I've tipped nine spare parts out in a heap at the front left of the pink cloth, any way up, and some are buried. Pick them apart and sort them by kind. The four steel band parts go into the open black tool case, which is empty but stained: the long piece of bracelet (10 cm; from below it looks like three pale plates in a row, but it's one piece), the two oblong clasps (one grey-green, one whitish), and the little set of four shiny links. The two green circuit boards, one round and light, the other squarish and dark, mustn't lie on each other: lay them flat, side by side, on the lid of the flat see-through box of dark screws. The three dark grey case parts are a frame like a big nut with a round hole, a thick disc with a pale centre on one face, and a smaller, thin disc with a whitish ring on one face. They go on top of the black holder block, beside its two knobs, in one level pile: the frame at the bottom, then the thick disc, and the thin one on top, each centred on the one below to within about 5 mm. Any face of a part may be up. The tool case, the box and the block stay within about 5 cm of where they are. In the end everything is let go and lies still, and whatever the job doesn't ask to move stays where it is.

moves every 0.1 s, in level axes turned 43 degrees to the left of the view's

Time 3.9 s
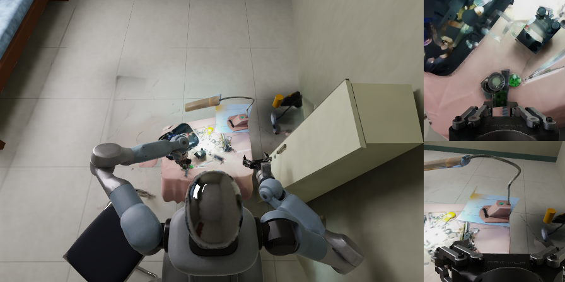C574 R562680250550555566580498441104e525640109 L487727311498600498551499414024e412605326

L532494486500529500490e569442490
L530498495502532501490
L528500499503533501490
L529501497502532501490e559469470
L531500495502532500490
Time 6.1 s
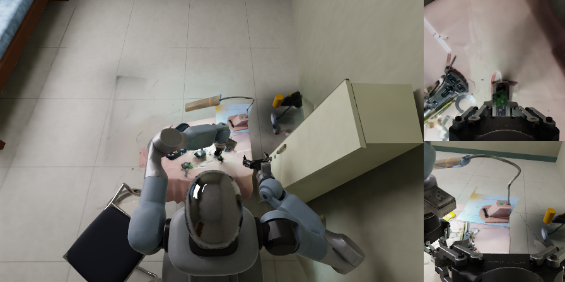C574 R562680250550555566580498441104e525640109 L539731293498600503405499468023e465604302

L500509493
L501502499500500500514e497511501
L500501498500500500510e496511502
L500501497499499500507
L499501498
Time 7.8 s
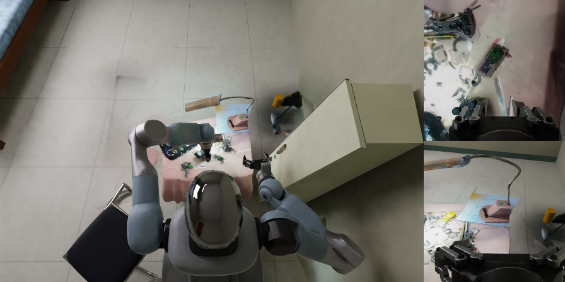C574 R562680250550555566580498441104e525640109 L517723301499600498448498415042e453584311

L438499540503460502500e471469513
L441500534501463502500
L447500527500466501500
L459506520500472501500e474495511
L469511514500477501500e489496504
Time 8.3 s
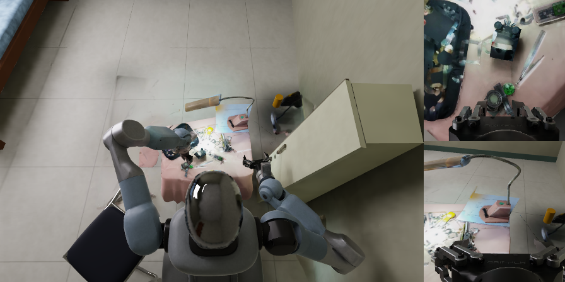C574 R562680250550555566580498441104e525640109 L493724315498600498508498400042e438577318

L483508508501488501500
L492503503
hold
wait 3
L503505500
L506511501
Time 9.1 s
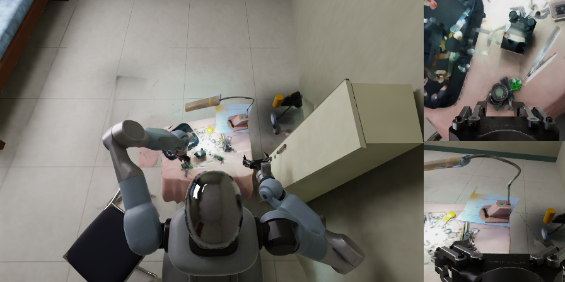C574 R562680250550555566580498441104e525640109 L490726316497600499515499401042e437577319

L507514501
L506513501e520502491
L505511501e520498490
L500509504
L499506504
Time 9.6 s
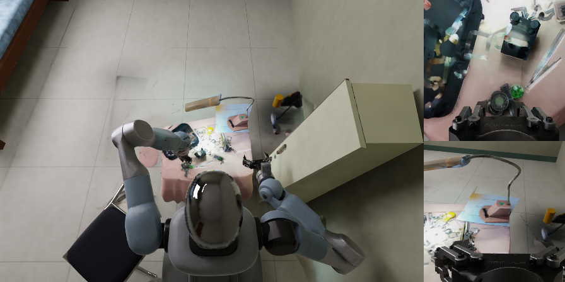C574 R562680250550555566580498441104e525640109 L492732316497600499515499401042e444579316

L499504500
L501502500499501499484e507497496
L501501500499501499484e508496495
L499500503501500500489
L500499502501500500495
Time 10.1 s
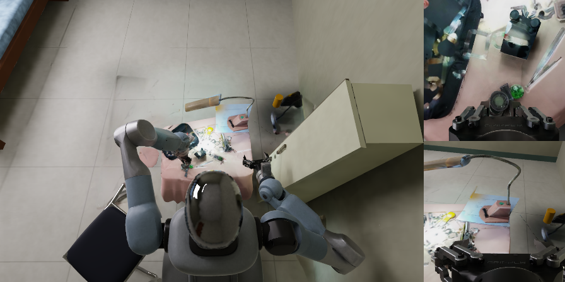C574 R562680250550555566580498441104e525640109 L492733316498600498514499401032e446579315

L500500501500500501495
L500500500500500501495
L501500501500500500505
hold
L500493500
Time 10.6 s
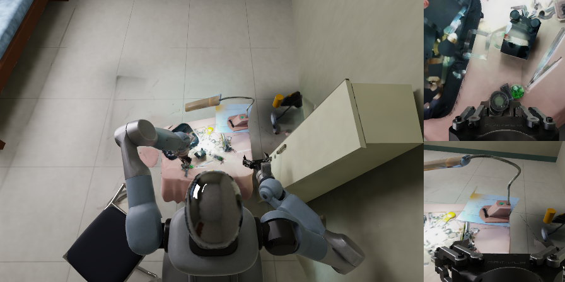C574 R562680250550555566580498441104e525640109 L492733316498600498514499401032e447579315

L500487500
L506476499500504500500
L512469497500508500500
L528483492500513499500
L538500488500517499500
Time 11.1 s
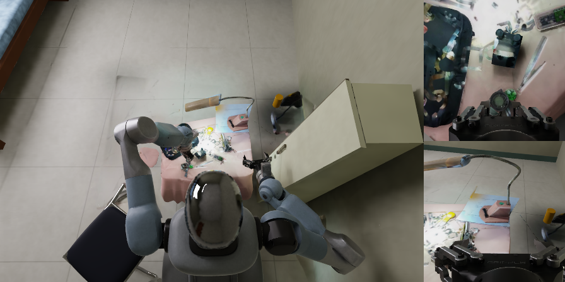C574 R562680250550555566580498441104e525640109 L499724315498600499500499400032e448573312

L530517490500514500500
L519524496500510500500
L507524499500507500500
L502519501500505500500
L500512502
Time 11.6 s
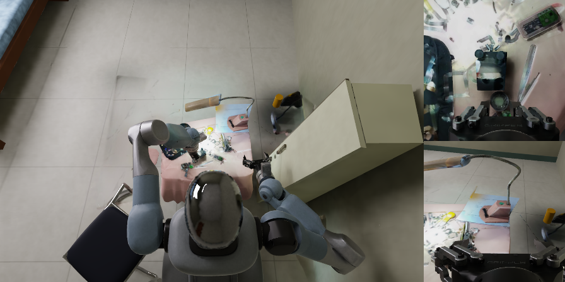C574 R562680250550555566580498441104e525640109 L505733313498600499485498401032e456581309

L501507501
L501503501501500500514
L501502500501500500510
L500501500500500500507
hold
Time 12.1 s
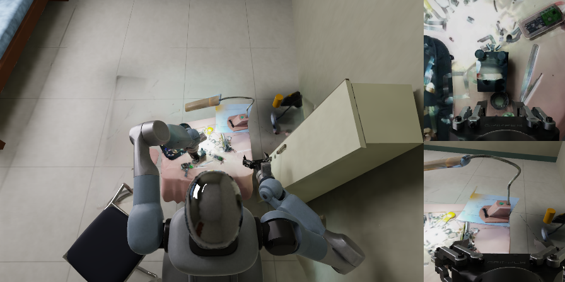C574 R562680250550555566580498441104e525640109 L506735313498600499485499401041e457582309

hold
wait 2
L500493500
L500487501
L493474503
L485466504500501500500
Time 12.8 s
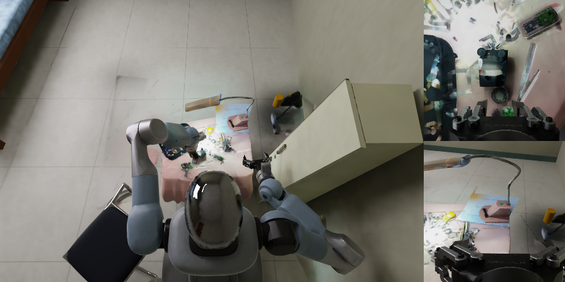C574 R562680250550555566580498441104e525640109 L505730313497600499484499401041e455578309

L468474508
L452487512500502500500
L454504510
L468512506499501501500
L486510501
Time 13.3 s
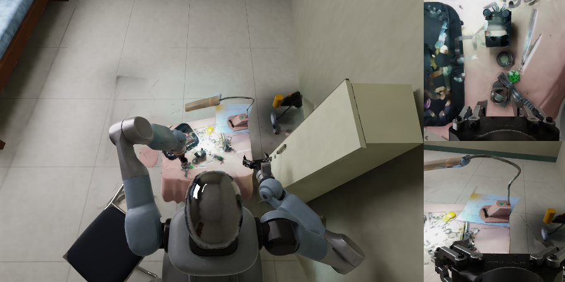C574 R562680250550555566580498441104e525640109 L487726318498600499481499402041e444570314

L493504500
hold
hold
L503505499500502500500
L505511498
L506515499500503500500
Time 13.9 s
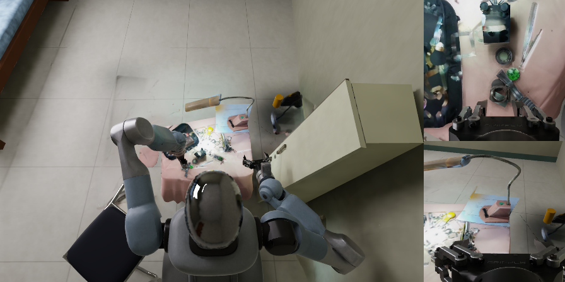C574 R562680250550555566580498441104e525640109 L487729318497600499479498402041e445573314

L505515499
L503512500
L501510500
L502506502
L502503501
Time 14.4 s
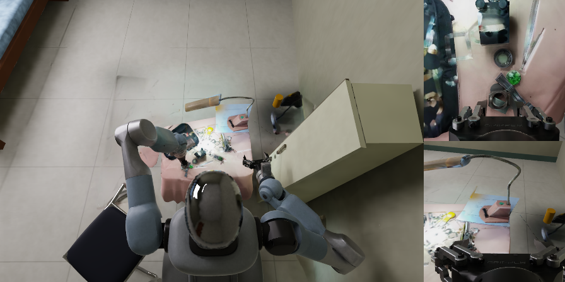C574 R562680250550555566580498441104e525640109 L488734318497600499478498402041e447577314

L501501501501501500486
L501501501500501500486
L501501500500500500490
hold
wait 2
L500494500500500500506
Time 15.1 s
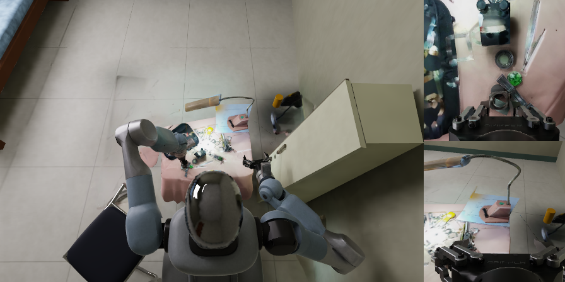C574 R562680250550555567580498441104e525640109 L489734318497600499478499403032e448577313

L499488500
L510474499
L520464498
L545472496
L559486495
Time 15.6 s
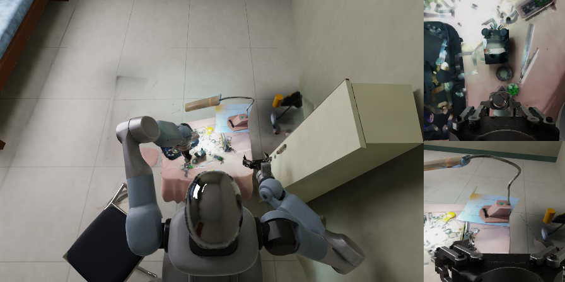C574 R562680250550555567580498441104e525640109 L499723317497600499478498403032e450571310

L555495496
L543497499
L522499501
L509499500e501505501
Le497503503
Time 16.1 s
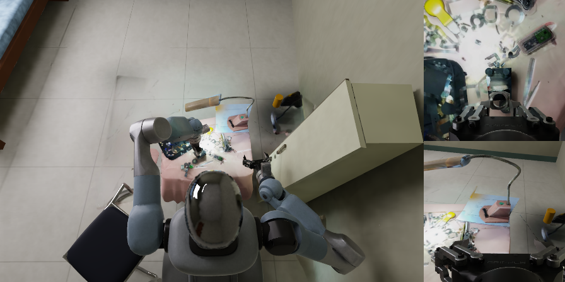C574 R562680250550555567580498441104e525640109 L513722316497600499477498403032e458576306

hold
hold
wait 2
L507509499
L514518496
L511516495
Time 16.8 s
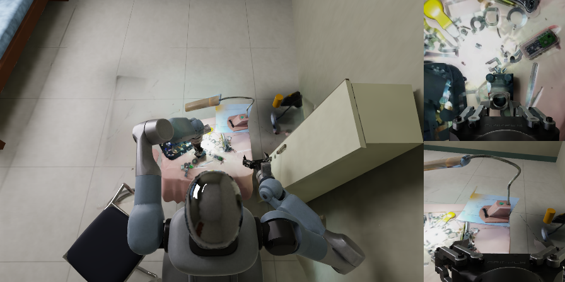C574 R562680250550555567580498441104e525640109 L516726315497600499478499403032e460579306

L505508497
L502503500500500500514
L501503499500500500510
L501501499500500500506
L501500500
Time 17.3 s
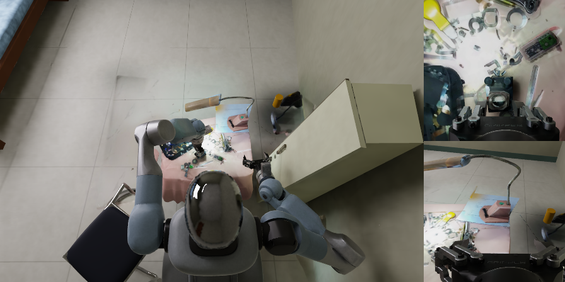C574 R562680250550555567580498441104e525640109 L516727315497600499478499402042e460581306

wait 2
L501490499
L501480499
L486487498500499500500
L470501495500497500500
L463513492499497501500
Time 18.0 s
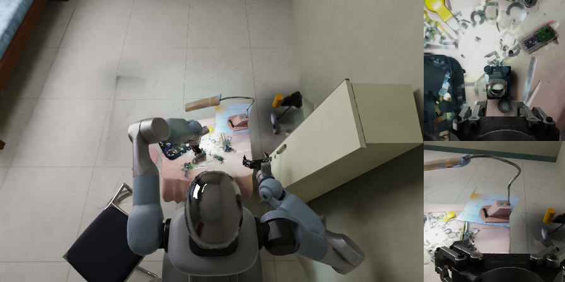C574 R562680250550555567580498441104e525640109 L510724315498600500480500402042e456576308

L466515492499497501500
L480509495
L490504496
hold
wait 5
L504506500
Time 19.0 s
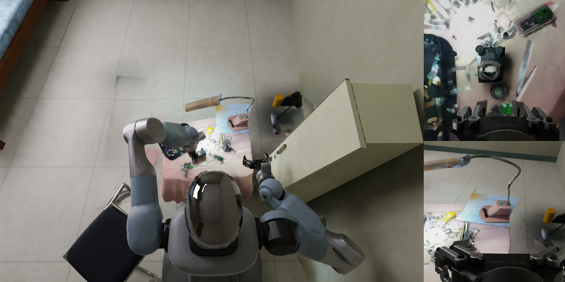C574 R562680250550555567580498441104e525640109 L503728313497600499483499402042e454577310

L507512500
L508516499
L506516499
L504514500
L502511500
